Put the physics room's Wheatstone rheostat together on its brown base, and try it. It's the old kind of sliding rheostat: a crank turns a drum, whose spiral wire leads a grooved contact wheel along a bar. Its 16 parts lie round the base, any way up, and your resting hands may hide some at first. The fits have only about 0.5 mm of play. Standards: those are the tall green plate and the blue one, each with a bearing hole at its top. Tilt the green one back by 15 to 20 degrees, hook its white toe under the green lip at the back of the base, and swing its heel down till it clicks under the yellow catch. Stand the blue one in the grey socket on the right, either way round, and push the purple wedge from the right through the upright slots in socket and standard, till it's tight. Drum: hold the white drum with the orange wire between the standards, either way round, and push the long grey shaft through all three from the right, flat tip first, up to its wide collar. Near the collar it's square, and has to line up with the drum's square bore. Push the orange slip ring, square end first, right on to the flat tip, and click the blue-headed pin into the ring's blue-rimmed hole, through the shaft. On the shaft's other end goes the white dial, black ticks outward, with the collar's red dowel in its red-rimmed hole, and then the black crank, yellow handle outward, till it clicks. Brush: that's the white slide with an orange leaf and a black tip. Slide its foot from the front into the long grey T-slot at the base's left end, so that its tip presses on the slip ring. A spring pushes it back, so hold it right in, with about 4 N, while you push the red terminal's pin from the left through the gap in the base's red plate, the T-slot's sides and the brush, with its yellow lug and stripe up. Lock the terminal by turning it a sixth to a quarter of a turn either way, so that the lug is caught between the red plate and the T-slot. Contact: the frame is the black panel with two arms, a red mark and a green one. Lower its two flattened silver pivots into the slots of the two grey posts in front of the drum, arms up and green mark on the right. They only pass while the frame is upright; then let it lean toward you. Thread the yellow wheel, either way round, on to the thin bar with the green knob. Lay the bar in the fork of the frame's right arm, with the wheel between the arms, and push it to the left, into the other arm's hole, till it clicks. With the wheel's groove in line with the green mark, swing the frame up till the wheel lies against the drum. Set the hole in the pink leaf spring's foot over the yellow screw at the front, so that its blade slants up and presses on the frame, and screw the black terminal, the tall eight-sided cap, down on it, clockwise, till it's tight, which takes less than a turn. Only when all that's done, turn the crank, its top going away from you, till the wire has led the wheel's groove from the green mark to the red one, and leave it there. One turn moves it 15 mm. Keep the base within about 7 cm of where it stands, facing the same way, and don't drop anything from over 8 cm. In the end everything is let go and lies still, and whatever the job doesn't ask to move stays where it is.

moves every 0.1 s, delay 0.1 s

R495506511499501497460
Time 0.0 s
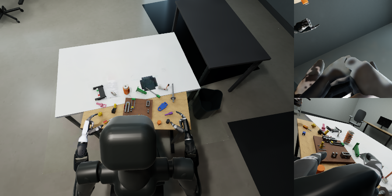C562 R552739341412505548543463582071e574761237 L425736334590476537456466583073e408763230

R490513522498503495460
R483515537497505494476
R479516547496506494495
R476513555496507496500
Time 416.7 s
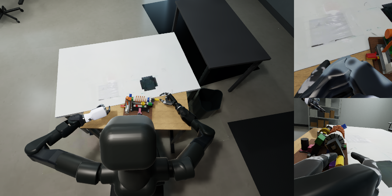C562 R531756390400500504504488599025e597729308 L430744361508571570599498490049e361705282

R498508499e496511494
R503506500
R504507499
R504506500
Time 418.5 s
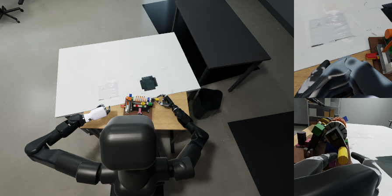C562 R526763390400500505505489599025e590738306 L430744361508571570599498490049e361705282

hold
hold
R499499500500500500472
R499499500500500500472
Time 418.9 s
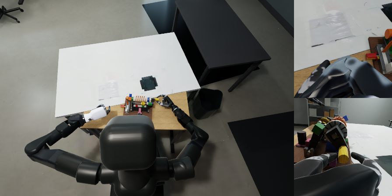C562 R526763390400500505505489599017e590738306 L430744361508571570599498490049e361705282

R500499500500500500488
R501500500500500500488
R501500500500500500488
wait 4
R498503494
R496505488
R496505482
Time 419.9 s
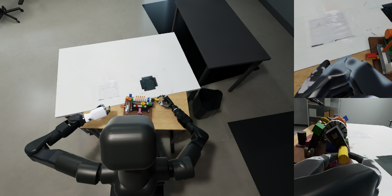C562 R526763389400500506506489599017e591739304 L430744361508571570599498490049e361705282

R496503479e504514477
R497498479e505514475
R498495480
R498492481
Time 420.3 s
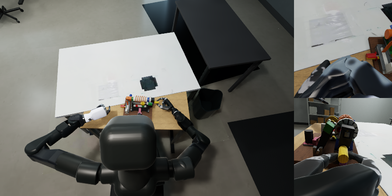C562 R526764382400501506506491599017e593742298 L430744361508571570599498490049e361705282

R498488484
R498484488e507502486
R499481491e506502488
R499480495
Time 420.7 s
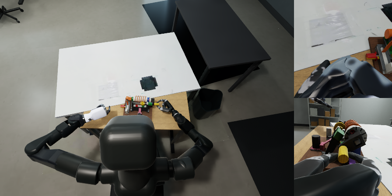C562 R525760378400502505505491599017e596742294 L430744361508571570599498490049e361705282

R499480498
R499479503
R499479507
R500480512
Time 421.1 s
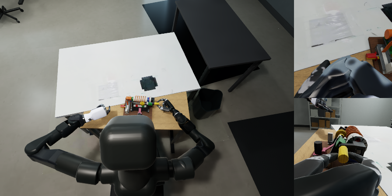C562 R526755377400502505504492600017e598741294 L430744361508571570599498490049e361705282

R500480517
R501481521
R501483524503501501490
R501491524
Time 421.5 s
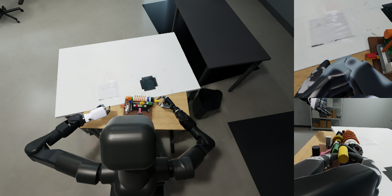C562 R526749383400501503503490599017e597738298 L430744361508571570599498490049e361705282

R500499522
R500506519
R500509518
R500513514
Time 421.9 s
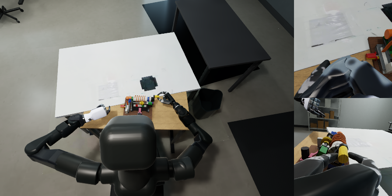C562 R526749390400500505505489599017e593738303 L430744361508571570599498490049e361705282

R499516511
R498518507e484512503
R498520504e483514500
R497521498
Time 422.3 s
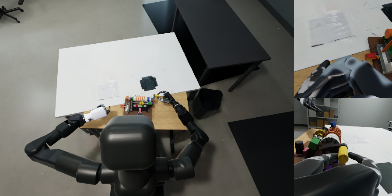C562 R527754394400501505505489599017e589741305 L430744361508571570599498490049e361705282

R497522495
R497520490
R497518487
R497515483e496515483
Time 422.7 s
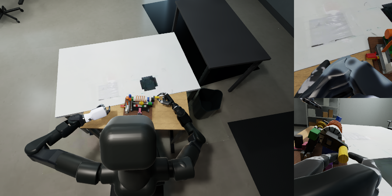C562 R527761392400500506506489599017e586745302 L430744361508571570599498490049e361705282

R497512481e497515481
R496508479
R496505478
R497498480
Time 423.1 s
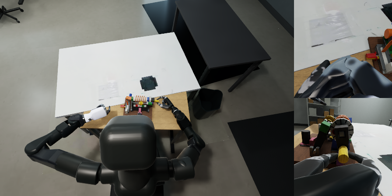C562 R525764385400500505505490599017e587748296 L430744361508571570599498490049e361705282

R498496481
R499491483e506504482
R499488484e506504484
R499485488
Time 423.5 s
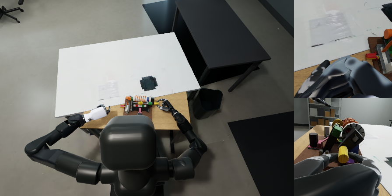C562 R525761379400500505505490599017e589749291 L430744361508571570599498490049e361705282

R499483490
R499482495
R500480498
R500481503
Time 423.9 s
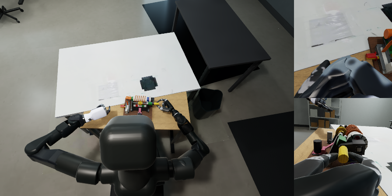C562 R525756377400501505505490599017e592748289 L430744361508571570599498490049e361705282

R500481507
R500482511
R501483515
R501487517
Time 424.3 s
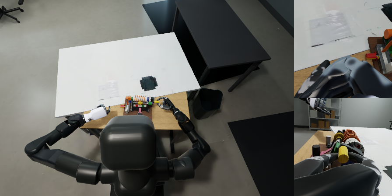C562 R525751380400501505505490599017e593746292 L430744361508571570599498490049e361705282

R501490520
R501495521
R501500521
R501506519
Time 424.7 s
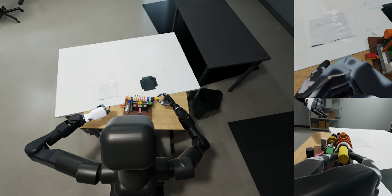C562 R526748387400500504504489599017e591744298 L430744361508571570599498490049e361705282

R501509518
R500513515
R499515512
R498518507
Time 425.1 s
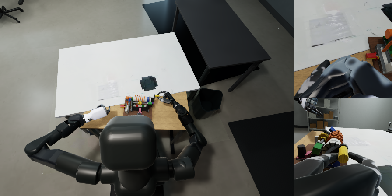C562 R527752393400500505505489599017e587744302 L430744361508571570599498490049e361705282

R498519504
R498514501
R498512498
R498512496
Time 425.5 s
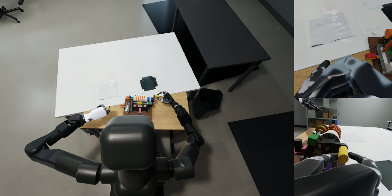C562 R527756394400500506506489599017e584746303 L430744361508571570599498490049e361705282

R498514495
R498511496e492509495
R498509495e493509494
R497507494
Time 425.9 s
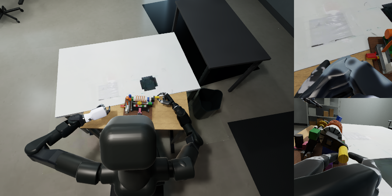C562 R527759393400501505505488599017e583747302 L430744361508571570599498490049e361705282

R497509492
R497509492
R498508493
R498505496
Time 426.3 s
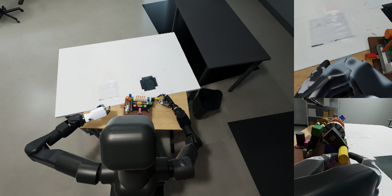C562 R527762391400500505505490599017e582749300 L430744361508571570599498490049e361705282

R498502498
R498501498
R498501498
R498501499
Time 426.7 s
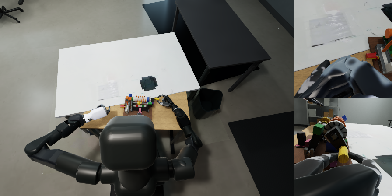C562 R527763391400500505505490599017e582749300 L430744361508571570599498490049e361705282

hold
hold
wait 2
R499503493
R499506487
